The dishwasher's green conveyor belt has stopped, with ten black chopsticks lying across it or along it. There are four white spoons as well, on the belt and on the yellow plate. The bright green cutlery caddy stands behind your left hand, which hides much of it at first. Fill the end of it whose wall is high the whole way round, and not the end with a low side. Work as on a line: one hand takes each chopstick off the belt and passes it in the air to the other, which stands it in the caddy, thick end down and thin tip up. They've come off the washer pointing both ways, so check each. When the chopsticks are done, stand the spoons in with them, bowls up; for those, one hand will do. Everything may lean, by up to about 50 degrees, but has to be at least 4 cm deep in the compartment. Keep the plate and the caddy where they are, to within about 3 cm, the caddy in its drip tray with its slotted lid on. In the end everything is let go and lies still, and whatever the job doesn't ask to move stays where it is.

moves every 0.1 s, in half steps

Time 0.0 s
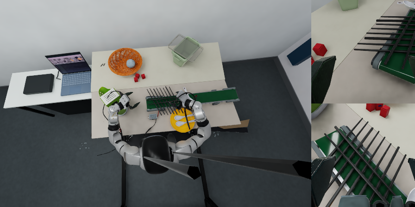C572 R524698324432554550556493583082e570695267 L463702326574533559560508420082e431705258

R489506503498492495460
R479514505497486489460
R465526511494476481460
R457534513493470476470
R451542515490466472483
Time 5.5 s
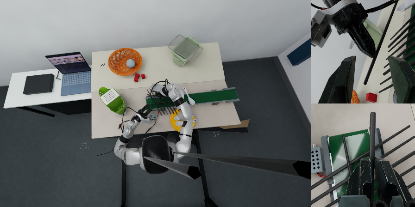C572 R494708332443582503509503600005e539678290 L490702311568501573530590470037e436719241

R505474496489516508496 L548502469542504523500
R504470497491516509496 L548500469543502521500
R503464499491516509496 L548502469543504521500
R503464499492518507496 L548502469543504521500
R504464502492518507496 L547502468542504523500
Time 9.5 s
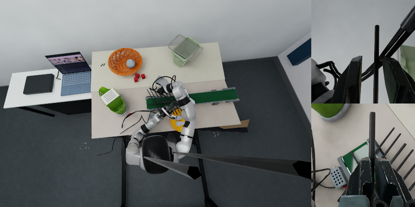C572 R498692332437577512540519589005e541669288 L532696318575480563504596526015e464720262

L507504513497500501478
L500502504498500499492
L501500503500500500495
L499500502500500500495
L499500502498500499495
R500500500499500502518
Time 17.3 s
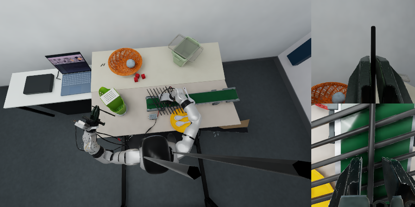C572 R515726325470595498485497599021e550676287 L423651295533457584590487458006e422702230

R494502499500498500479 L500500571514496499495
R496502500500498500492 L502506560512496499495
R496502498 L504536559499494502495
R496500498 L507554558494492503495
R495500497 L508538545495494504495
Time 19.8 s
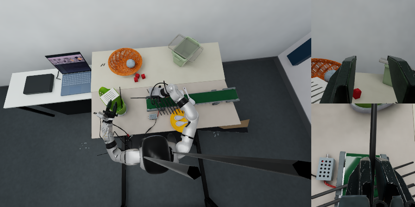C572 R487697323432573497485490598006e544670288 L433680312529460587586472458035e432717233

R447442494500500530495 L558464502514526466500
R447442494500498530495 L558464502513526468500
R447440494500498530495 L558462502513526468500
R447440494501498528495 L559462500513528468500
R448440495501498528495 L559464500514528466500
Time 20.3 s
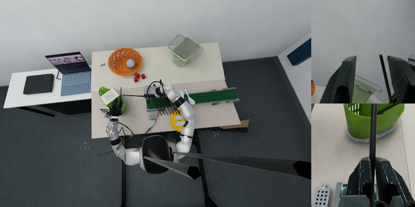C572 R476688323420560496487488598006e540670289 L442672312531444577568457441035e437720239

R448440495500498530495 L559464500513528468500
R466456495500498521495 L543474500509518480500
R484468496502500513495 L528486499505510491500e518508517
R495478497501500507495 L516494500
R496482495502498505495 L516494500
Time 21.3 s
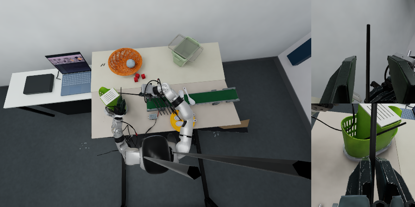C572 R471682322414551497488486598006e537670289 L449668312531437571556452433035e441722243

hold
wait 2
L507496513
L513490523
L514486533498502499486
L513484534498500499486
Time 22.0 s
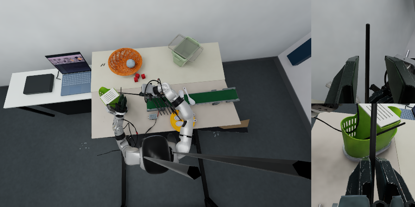C572 R471682322414551497488486598006e537670289 L451665316532436570555453431026e442721248

L511484533498500499493
L510482533
L505490521498498499477
L499498511498498499477
L498502504498500499491
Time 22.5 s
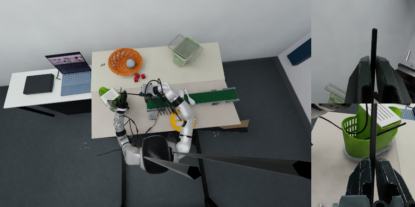C572 R471682322414551497488486598006e537670289 L453662321532437570556452432006e442719253

L499500502500500500495
L499502502500500500495
L499502502500500500495
R500500500500500500517
R502498501500500500517
R512488499500500500512 L496498498499498502495
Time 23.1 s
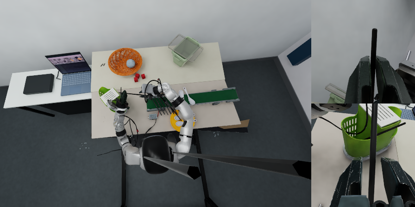C572 R471682322414551497488486598020e537670289 L453663321532437571555452432006e442719253

R521478500 L491494495497496505495
R530484500498510499500 L481490492494494511495
R530494498496518500500 L474486488492492514495
R528520499492530498500 L469484486491490516495
R521544500488536496500 L468484483490490518495
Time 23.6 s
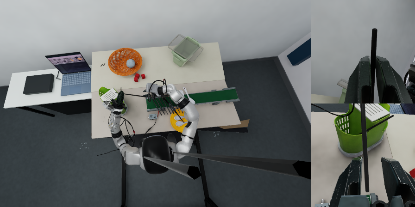C572 R478681324415551508502488599021e546669287 L449661320534445576565455439006e436716251

R517554498488540496500 L466482484490490518495
R516554500490542497500 L466482484490490518495
R519552499491542495500 L466482484490490518495
R521552500491542495500 L463484485490488518495
R521552502490544497500 L460484485490488518495
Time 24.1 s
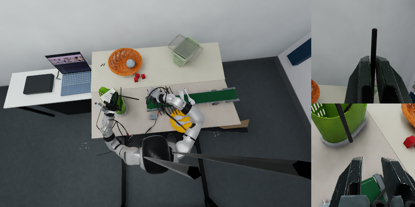C572 R482693324423556532535494594021e553674285 L442657317536457583577463448006e428708247

R521552502492544498500 L460484485491488516495
R521550502492544498500 L460484485491488516495
R523548503493544496500 L460484485491488516495
R525548504493546496500 L456484485490488518495
R521550502492544498500e493554501 L452486483490488518495
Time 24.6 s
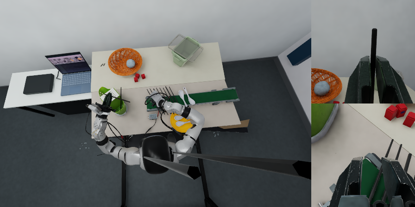C572 R487705325441561553565497576021e556681284 L434655314534469589586472458006e423700243

R519546503492540498500e490556501 L451488485491490516495
R518534505495536497500 L452490488493490512495
R519524508499530497500 L456492490494490511495
R509518500497518501500 L470494493497492505495
R506516501497514501500 L474494493500494504495
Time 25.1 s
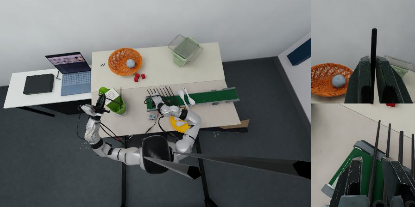C572 R490712326455563563580498560021e554689284 L427654313531477592591478464006e420694240

R506518501498514499500 L476492494500496504495
R507522499498514499500e488534496 L474492493499494506495
R508522498498514499500e489536494 L475492491499494506495
R508514502499512497500 L477492492499494506495
R510508507502514496500 L477492492499494506495
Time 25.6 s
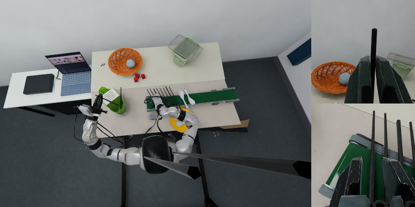C572 R491716325461565565585500552021e552694283 L424654312530480593592481466006e419692239

R507512504501510498500 L481492494500496504495
R506510501500506500500 L485492494
R504506500e496516495 L489492494
Re495514497 L494492494
L494492494
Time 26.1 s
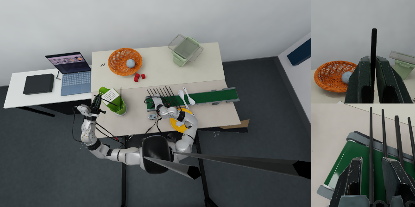C572 R492717325463566565587500549021e551696283 L422654312530482594593483467006e419691238

R503500504 L494492494
L494492494
L495494497
L496496498
hold
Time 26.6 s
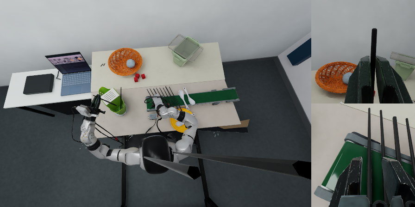C572 R492717326464566566588499548021e551697283 L421653312529481594593483468006e419690238

hold
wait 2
R496504503
R494508506
R495512509
R494514511
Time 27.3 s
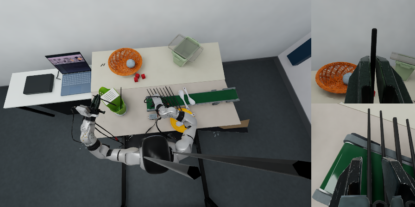C572 R492718327465565567588499548021e550698283 L421653311529481594593483468006e419690238

R494514511
R494516511e485516499
R494514511e485518499
R494512511
R499508515
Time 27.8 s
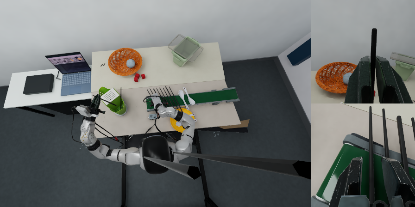C572 R490721329465566567588499548021e548700282 L421653311529481594593483468006e419690238

R494512511
R494512511
R493512510
R493512510
R493508508
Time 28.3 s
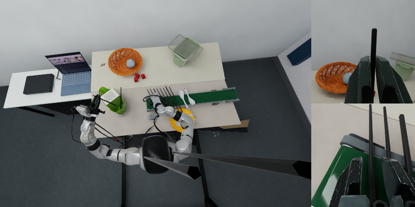C572 R489725331465566566588499547021e546701282 L421653311529481594593483468006e419690238

R494508506
R495510504
R494512503
R496512503
R497514501
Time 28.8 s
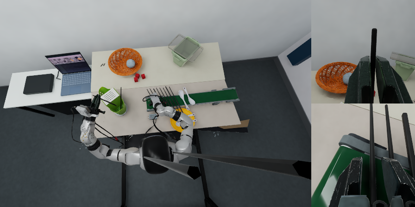C572 R489727332465566567588498547021e545702282 L421653311529481594593483468006e419690238

R498516499
R498514499
R498514499
R496518498
R499520497
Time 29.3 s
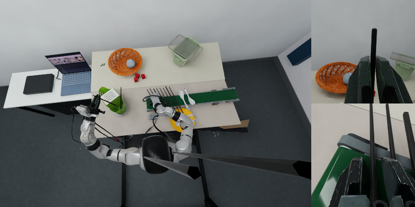C572 R488728332465564568588499547021e545703282 L421653311529481594593483468006e419690238

R500500500500500500500
R500500500
hold
hold
R498502499500500500479 L505526507494496503495
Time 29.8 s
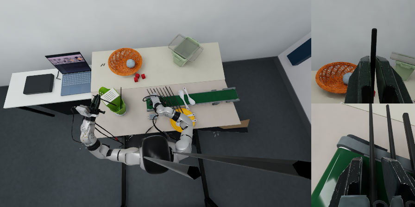C572 R488728333465564569589499546015e545703282 L421654312529482594593483468006e419691238

R499502497500500500479 L509550514488492505495
R499502497500498500492 L515570519484488509495
R497502496 L515574519484486509495
R497502496 L514562517488490509495
R499490497 L513562518488490509495
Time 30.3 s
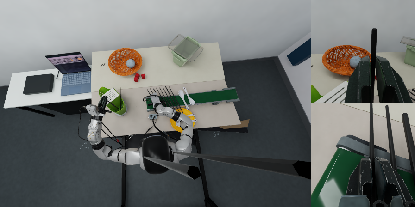C572 R488728333465563569588499547005e545703282 L424668315522495597596485477006e420697237

R499480497498498499496 L512568520485488510495
R500474500 L513564518486488509495
R498454504 L514560517489490508495
R498440504502500501496 L513560518490492506495
R493440501509494505496 L511556517494496503495
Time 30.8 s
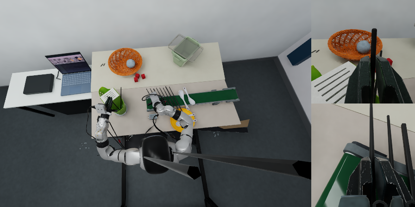C572 R487721332463565567587498549005e545700283 L427683319515506599598489486006e422701236

R489450499515492510496 L509548514
R486456497520492513496 L505528507501498503523
R487456500523492517496 L505508503502500501523
R487456502524492515496 L504490475501502498515
R487456502525492516496 L503484452501502494500
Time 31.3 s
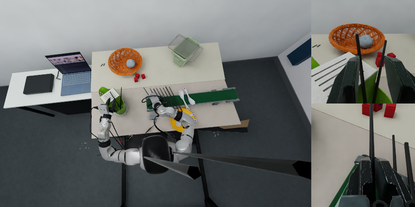C572 R484714330453553571583499556005e547700283 L427688318514508599599489487027e423704235

R486456501524492518496 L525480461502506480509
R488458501523492517496 L544474485505510471509
R487458500524490515496 L561488513501514460500
R487458500524490515496 L568498525497516455500
R487458500524492515496 L573506533495518454500
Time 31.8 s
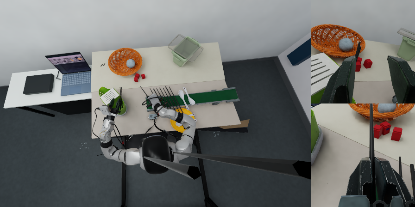C572 R481707329442536573578499562005e549701281 L437684318522501598592466480035e426708238

R488458498524492515496 L573510533492518455500
R488458498525492516496 L574508535493518453500
R488458498525490516496 L574506535495518454500e545536556
R489460499524492515496 L571506534496516457500e549536552
R490464497520492513496 L563506527496514466500
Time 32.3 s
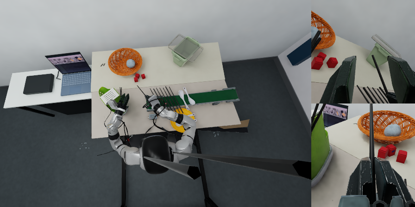C572 R478701328434519572573497568005e550703280 L451684326532494595572437472035e433714249

R494470499517494511496 L552504521496512473500
R496480500510498507496 L535500512498508483500
R499484502509498505496 L532498508500508484500
R497484501509498505496 L532496508500508484500
R499484502511498506496 L534494509500510484500e532512524
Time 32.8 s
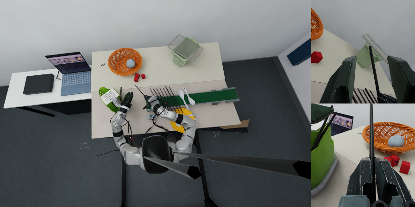C572 R476698327430511571571495571005e550703280 L457685329534491593561427470035e438716253

R501486503508500507496 L532494508500508487500e531510523
R499486502506500506496 L528498506500508491500
R499486502506500506496 L524498506499506493500
R499486502506500506496 L527496508500506491500
R499486502508500507496 L528494506502506492500
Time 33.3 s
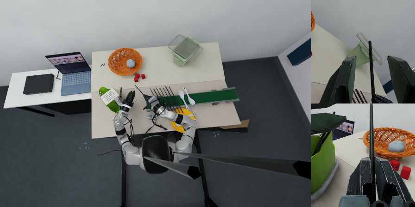C572 R476696327429507570570495571005e550703280 L460685331536489593555422469035e442718255

R501490503505500503496 L521494502503506495500
R503492504 L518494501e515502510
R503494504 L517494498e513502509
R503494504 L514492499
R503494504 L514492499
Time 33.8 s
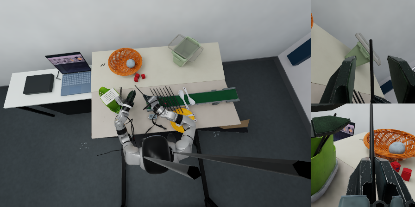C572 R476696327429506570570495572005e550704279 L460685331536488592553421469035e444719256

R503492504 L517492498
R503494504 L515496497
R501494503 L511496497
R502494501 L505498498
hold
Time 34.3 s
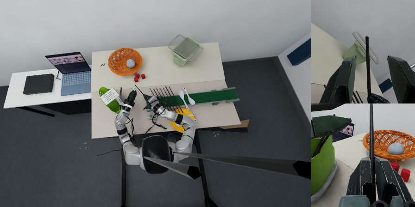C572 R476695327429505570570494571005e550704279 L462684331538487592552421467035e445719257

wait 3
L510506507496500498500
L520512518494498494500
L522512528494498494486
L518512535496496495486
L513506539496498498493
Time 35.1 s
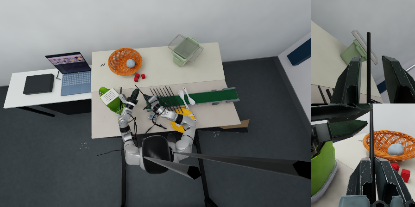C572 R476695327429505570570494571005e550704279 L467685336538488592550419469023e448718260

L515502540
L506502526497498501477
L502506513498498499477
L498504504498500499491
hold
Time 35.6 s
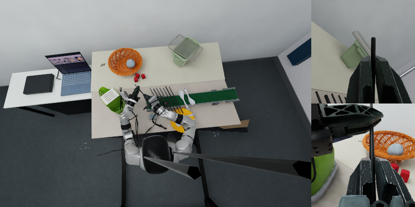C572 R476695327429505570570494571005e550704280 L468686340537489592550419470005e449717263

hold
hold
R498500499500500500518
R500498500500500500518
R507488492500500500512 L493494496504498502496
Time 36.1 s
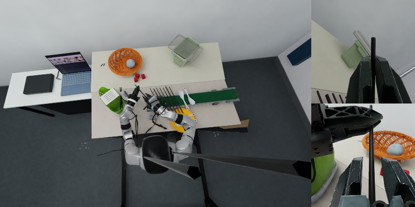C572 R476695327429505570570494571021e550703280 L468686340537490592550419471005e449716263

R510480485 L488486493504498505496
R520484484494502499500 L469466486510494510496
R525494486487504495500 L453454477512492516496
R523500492487504495500 L460456478513492514496
R522518496482508490500 L458454477513492514496
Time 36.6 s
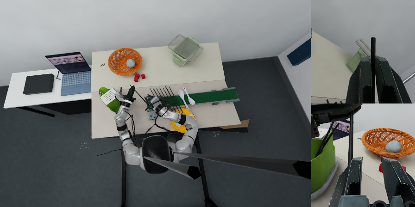C572 R480692324430510571571495570021e554701279 L460679337534487593559426468005e444714262

R524530502481510490500 L452450476515492515496
R528540504477512488500 L442442473516490517496
R519530503482508490500 L462460482512494511496
R521534502481508490500 L463460480512494511496
R525538504479510489500 L453454477513492514496
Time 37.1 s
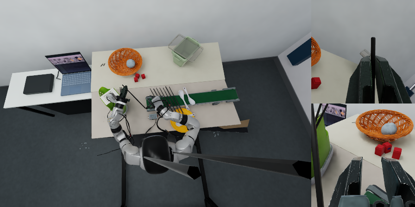C572 R484698324436524573575499566021e555699279 L450670332529482594569437466005e437710260

R529540505475512487500 L440444472515488519496
R521532502482510490500 L460462481509494512496
R521532502482510490500 L459464483510494510496
R525534504481510490500 L452458479513492514496e482478495
R529544505475512487500 L436448475516488517496e475470491
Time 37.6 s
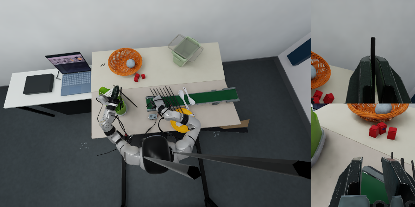C572 R489704324444539573579501561021e556698279 L441659327527476593578449464005e431704258

R524532506481510490500 L452466483509490512496
R524532506481510490500 L446474482509488512496
R528536506479512489500 L440474477512488516496
R531540505477514488500 L430472474513486518496
R523530503482510490500 L450482482509490512496
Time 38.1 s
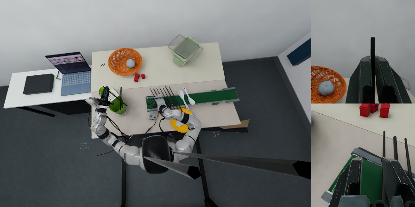C572 R493711325452553570584503555021e556698279 L430653323524471593586463466005e426699255

R520526504484508491500 L456490485510490507496
R520524504486508492500 L457494483510490507496
R519524503486508492500e496510498 L455492482509490509496
R517522502488506493500e495512497 L460492485507492508496
R515518501489506494500 L465494488506492506496
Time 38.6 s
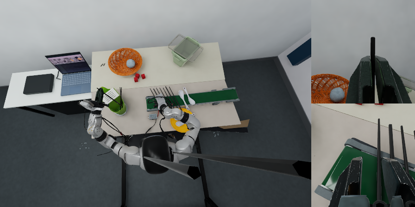C572 R495714326457560568586504551021e556698279 L424651320523467592589469467005e424698251

R517518502491506495500 L472496489504492505496
R512518499491504495500 L473496490504492505496
R511518501490504497500 L473496490504494505496
R512518499490504497500 L473496490504494505496
R509516500492504498500e492514498 L475498491504494505496
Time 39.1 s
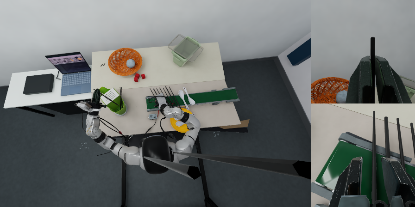C572 R497716326460564566587504549021e556698279 L420651319521465591591473468005e423698250

R507512499495502497500e492514498 L481498492503494504496
R508508502 L487498495
R510506503 L488498496
R508506502 L490500497
R506506501 L490500497
